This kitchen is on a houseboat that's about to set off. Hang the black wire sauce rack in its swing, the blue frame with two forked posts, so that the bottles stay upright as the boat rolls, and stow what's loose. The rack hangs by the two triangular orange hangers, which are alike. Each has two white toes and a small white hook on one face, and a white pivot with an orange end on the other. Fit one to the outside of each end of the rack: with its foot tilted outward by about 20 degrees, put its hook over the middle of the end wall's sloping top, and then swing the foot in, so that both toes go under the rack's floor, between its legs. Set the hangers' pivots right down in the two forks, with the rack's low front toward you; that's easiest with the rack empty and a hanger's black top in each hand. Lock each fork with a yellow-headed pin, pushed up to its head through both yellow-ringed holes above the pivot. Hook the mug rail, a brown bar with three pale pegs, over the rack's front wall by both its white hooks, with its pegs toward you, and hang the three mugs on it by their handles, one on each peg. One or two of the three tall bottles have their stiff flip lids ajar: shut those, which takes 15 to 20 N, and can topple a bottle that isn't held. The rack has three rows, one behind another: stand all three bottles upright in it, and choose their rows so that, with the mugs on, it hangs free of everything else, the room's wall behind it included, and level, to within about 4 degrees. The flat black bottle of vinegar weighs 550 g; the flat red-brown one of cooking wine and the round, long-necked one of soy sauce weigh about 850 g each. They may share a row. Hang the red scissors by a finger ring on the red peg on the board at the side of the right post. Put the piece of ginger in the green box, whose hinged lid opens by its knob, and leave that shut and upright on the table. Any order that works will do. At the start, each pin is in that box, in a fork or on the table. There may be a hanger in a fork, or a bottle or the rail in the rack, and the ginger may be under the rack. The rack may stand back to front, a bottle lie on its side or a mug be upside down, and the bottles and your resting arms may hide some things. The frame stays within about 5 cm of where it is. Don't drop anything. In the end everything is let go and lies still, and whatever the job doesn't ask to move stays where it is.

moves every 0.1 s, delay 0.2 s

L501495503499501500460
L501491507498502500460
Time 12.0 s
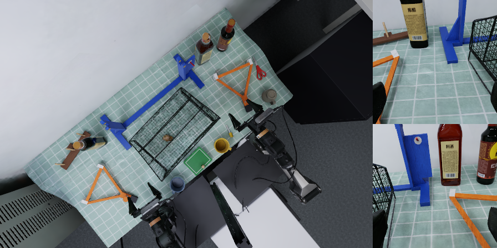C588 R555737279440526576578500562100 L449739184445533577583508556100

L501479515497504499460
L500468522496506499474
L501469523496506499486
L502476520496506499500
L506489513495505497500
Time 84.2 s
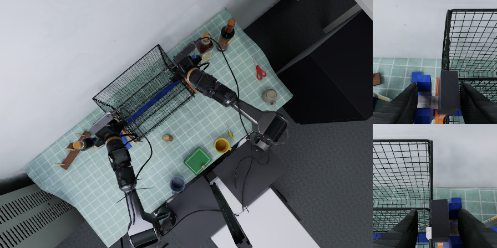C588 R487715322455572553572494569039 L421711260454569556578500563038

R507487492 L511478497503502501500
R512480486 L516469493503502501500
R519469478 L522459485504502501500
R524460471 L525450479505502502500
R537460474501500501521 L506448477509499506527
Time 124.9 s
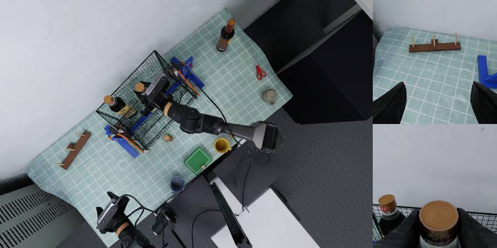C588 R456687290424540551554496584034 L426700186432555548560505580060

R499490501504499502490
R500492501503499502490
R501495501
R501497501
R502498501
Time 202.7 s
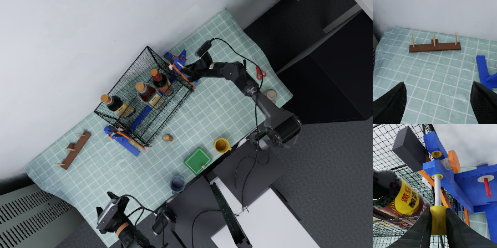C588 R496719316428567518553538576014 L426700186432555548560505580060

R496500504
R495500504
R495500504
R495500504
R495500504
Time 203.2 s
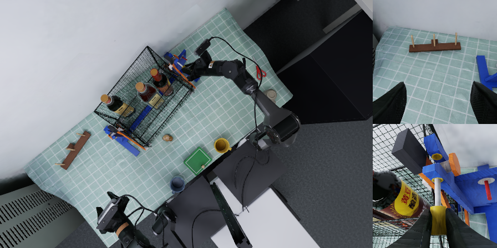C588 R496719316428567517553537576014 L426700186432555548560505580060

R495500504
R495500504
R494500504
R494500505
R494500505
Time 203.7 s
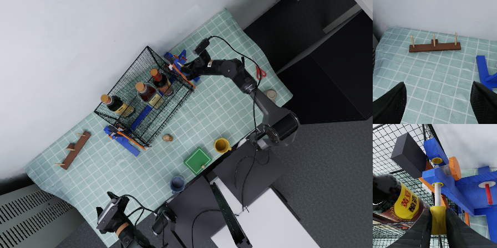C588 R495719317428567517553538576014 L426700186432555548560505580060

R494500504
R495500504
R495500504
R495501504
R494501505
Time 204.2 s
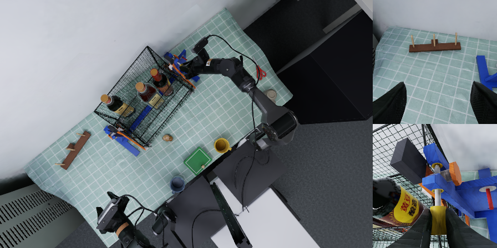C588 R493719318428567517553538576014 L426700186432555548560505580060

R494501505
R494500505
R494501505
R494501505
R494501505
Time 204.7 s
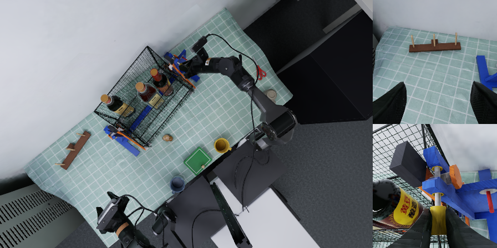C588 R493719319428567517553538576014 L426700186432555548560505580060

R493501505
R493501506
R493501506
R494501505
R494501505
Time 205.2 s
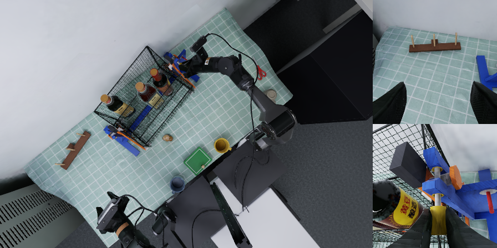C588 R492719319428568516553537576014 L426700186432555548560505580060

R494501505
R493501505
R500500500500500500500
R500500500
hold
hold
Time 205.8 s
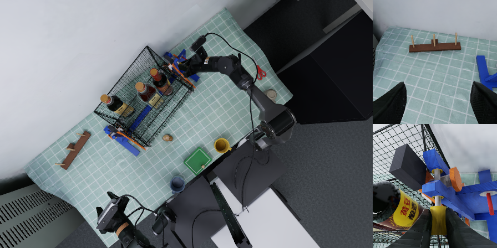C588 R492719319428567516553538576014 L426700186432555548560505580060

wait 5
R498500501
R498500501
hold
hold
R493500506
R492500506
R492500506
R496500503
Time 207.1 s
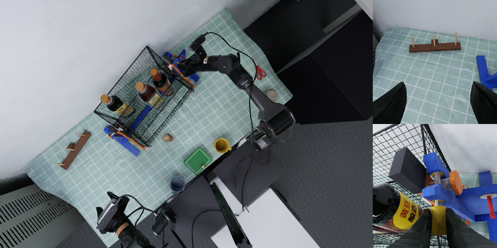C588 R491719320428567516553538576014 L426700186432555548560505580060

R495500504
R495500505
R494500505
R494500505
R494500505
